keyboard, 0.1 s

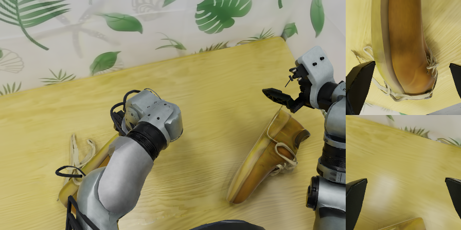R 237 549 325, -50 60 62, 80 4 60, 82. L -92 615 202, -24 97 -7, 64 11 -76, 82. Camera 731, 0 91 41, 100 0 0

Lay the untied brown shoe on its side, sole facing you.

L> w1
